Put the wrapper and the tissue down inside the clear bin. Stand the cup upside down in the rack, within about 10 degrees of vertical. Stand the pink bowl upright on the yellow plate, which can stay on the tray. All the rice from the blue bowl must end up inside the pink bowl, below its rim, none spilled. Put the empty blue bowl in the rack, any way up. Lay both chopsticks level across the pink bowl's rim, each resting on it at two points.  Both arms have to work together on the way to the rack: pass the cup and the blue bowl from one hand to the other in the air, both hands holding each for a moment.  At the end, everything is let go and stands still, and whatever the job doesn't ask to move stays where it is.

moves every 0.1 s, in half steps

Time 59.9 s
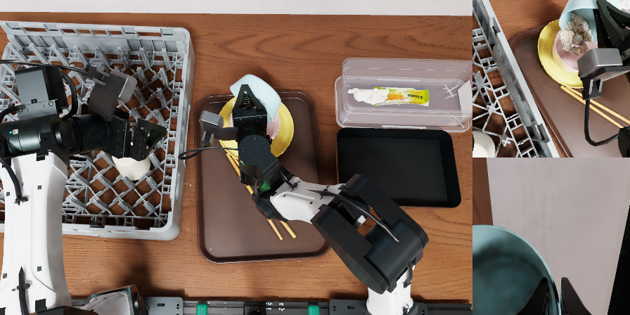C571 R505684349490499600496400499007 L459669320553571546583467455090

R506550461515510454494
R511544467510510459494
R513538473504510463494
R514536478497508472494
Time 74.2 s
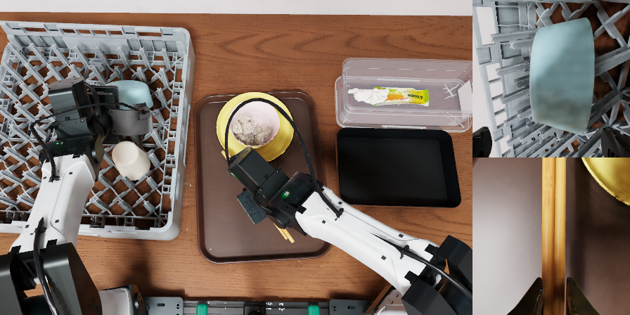C571 R511709299482594529582498558013 L434691341502568573499573432068

R500418560503508506490 L506390457508506501500
R508454580500510502490 L505406469504506502500
R507482608498508500490 L503426492508506501500
R506504614496504498490 L502440504512506503500
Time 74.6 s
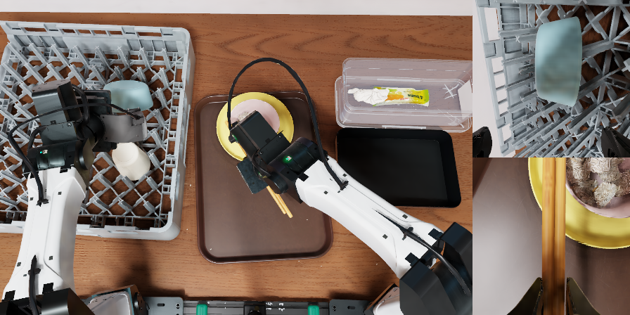C571 R511702314485594532586497551013 L434684335502571571499571429068

R502504622498502502490 L503450510512506503500
R500498623 L505452508510506501500
R491494611500496504490 L505452508512506501500
R484494600498494504490 L505452510512506503500
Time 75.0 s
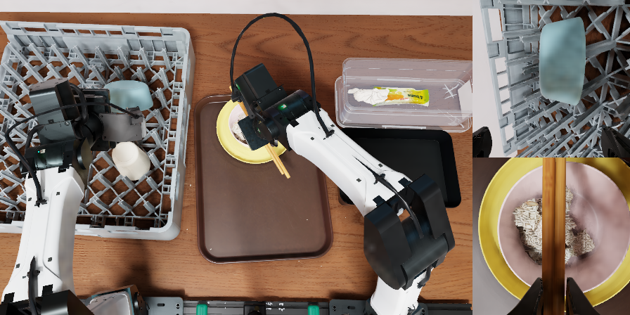C571 R512704336487594532588495548013 L434682335503570572499572430068

R487494568498494504490 L505460508510504503500
R495494545499494506490 L503474506506502501500
R502492518496496504490 L502490502
R499490508496496504490
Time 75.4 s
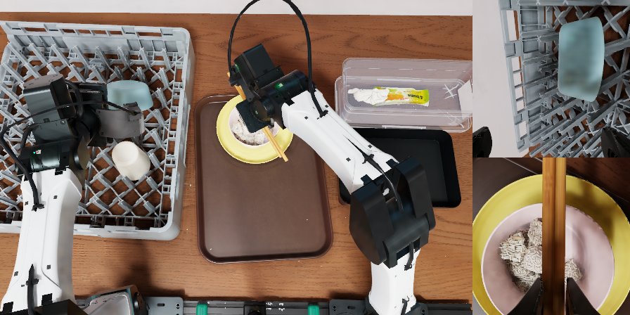C571 R511704343487594532587495549013 L434678336503567574497574433068

R498492502496496504490
R498494500498496504490
R498496500496498504490
R498496500496498504490
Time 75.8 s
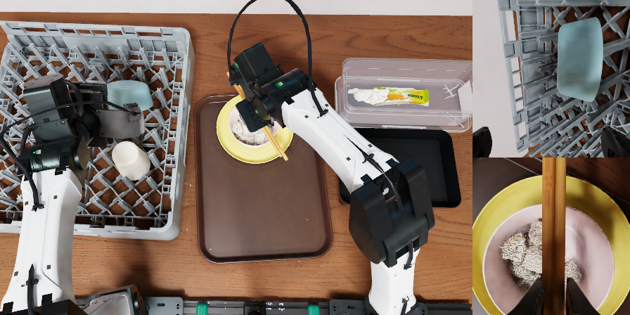C571 R511704343486594531587496549013 L434678336503567574497574433068

R498496500
R500496500
hold
hold
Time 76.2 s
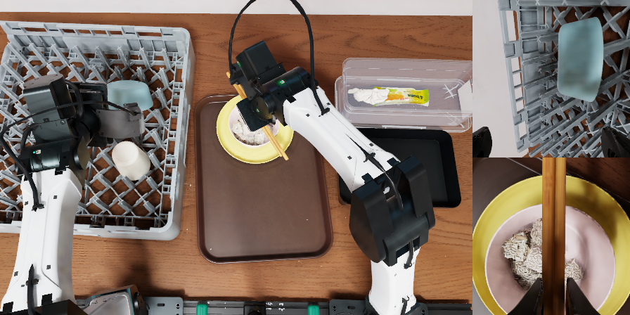C571 R511704343485594530587498550013 L434678336503567574497574433068

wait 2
R502510496
R505524491498500498490
R507542487496500496490
R510564479491500495490
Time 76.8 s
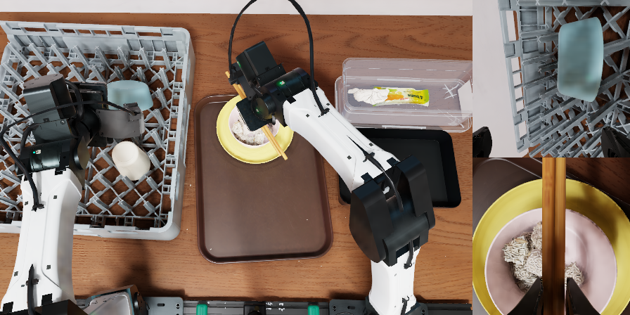C571 R511705343484594531587498550013 L434678336503567574497574433068

R510570479491500495490
R508570481493500495490
R506558483494500497490
R505546485
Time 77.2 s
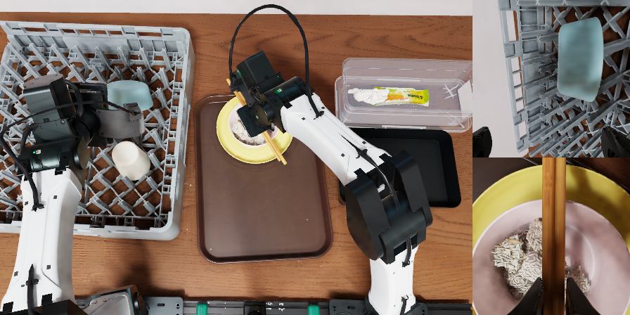C571 R511711343485594530587498550013 L434678336503567574497574433068

R505534487
R505530485
R501518492498500498518
R498510498502500500518
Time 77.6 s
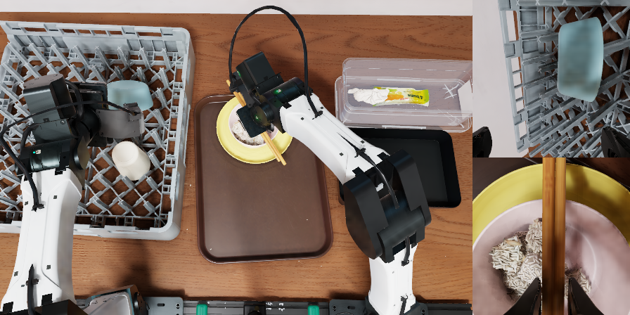C571 R511712343485594530587498550016 L434678336503567574497574433068

R498510498502500500514
R500510496
R501490494500500500500
R500466496502500502500
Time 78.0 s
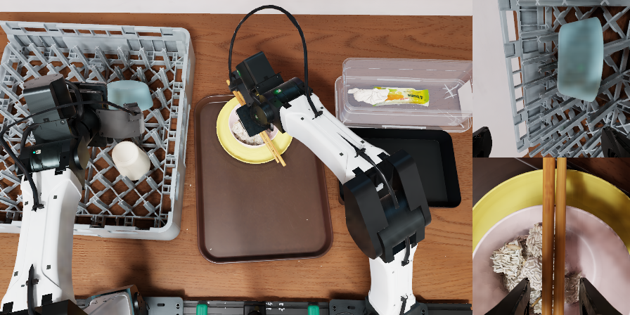C571 R510712344484594531587498550030 L434678336503567574497574433068

R506432483504498502500
R510394477511500505500
R520372460513500507500
R527362449515500509500
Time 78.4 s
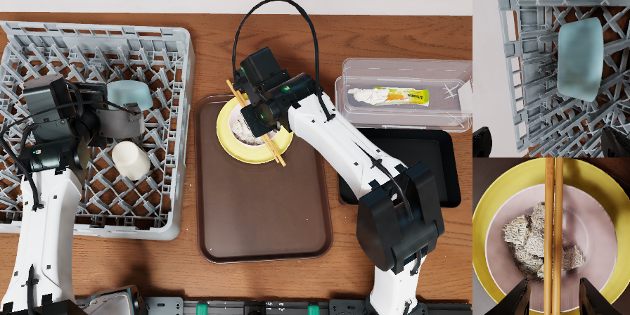C571 R513700339484594531586498550030 L434678336503567574497574433068

R527414449506500503500
R525476453496500498500
R518518464491500495500
R513524471491500495500
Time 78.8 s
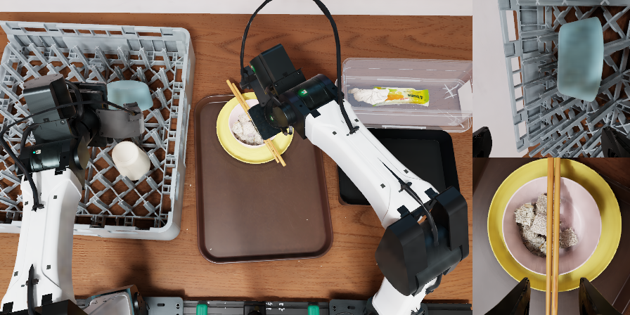C571 R516692334483593532586498550030 L434678336503567574497574433068

R508512481
R508508483
R508508483
R506508483
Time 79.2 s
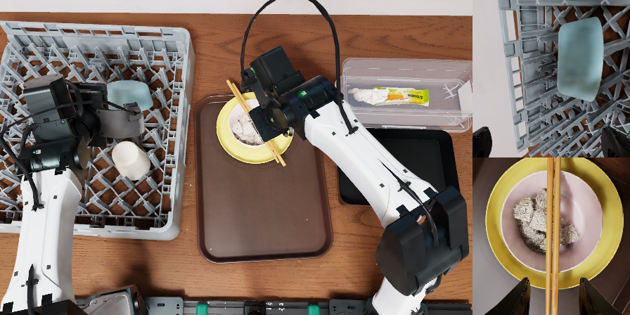C571 R516694333484594531586498550030 L434678336503567574497574433068

R505502487
R503494492
R502492496
R500490498
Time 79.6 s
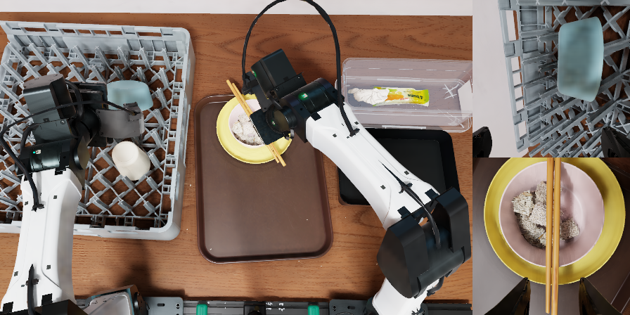C571 R517694332485594530586498550030 L434678336503567574497574433068

R500496498
hold
hold
hold
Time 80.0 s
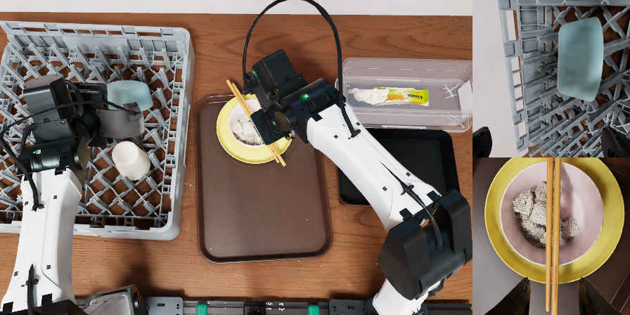C571 R517694332484594530586498550030 L434678336503567574497574433068

hold
hold
hold
hold
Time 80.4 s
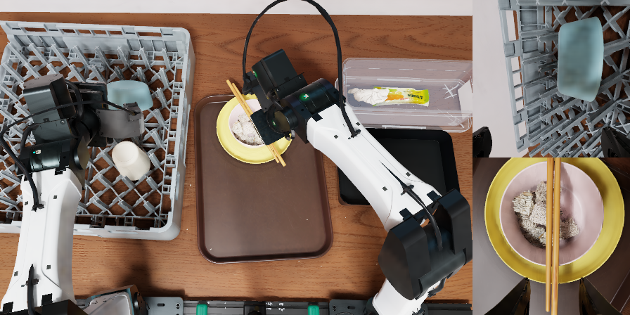C571 R517694332484594530586498550030 L434678336503567574497574433068

hold
hold
hold
hold
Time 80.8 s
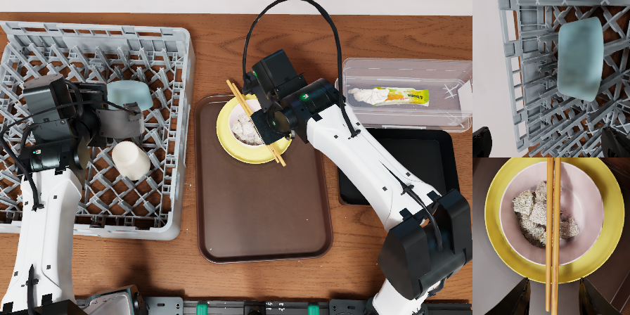C571 R517694332484594530586498550030 L434678336503567574497574433068

hold
hold
hold
hold
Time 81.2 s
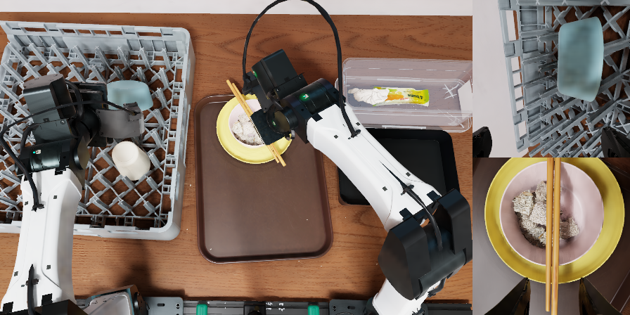C571 R517694332484594530586498550030 L434678336503567574497574433068

done
